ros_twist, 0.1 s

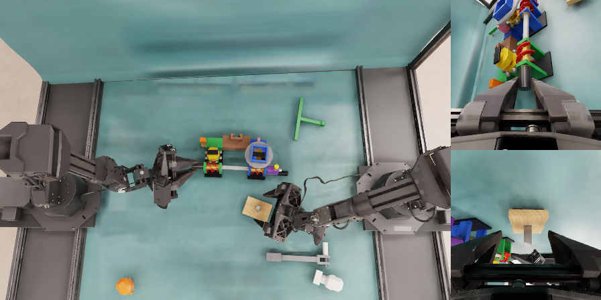R -37 -97 41, 22 57 -79, -94 35 -1, 68. L 81 99 54, 29 -88 -38, -75 3 -66, 17. Camera -159 -6 1039, 28 2 -96, 1 -100 -1

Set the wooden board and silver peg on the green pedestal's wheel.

right_twist: {linear: {x: 0.078, y: -0.006, z: 0.127}, angular: {x: -0.02, y: 0.02, z: -0.50}}
right_gripper: {position: 0.068}
left_twist: {linear: {x: 0.000, y: 0.000, z: 0.000}, angular: {x: 0.00, y: 0.00, z: 0.00}}
left_gripper: {position: 0.000}
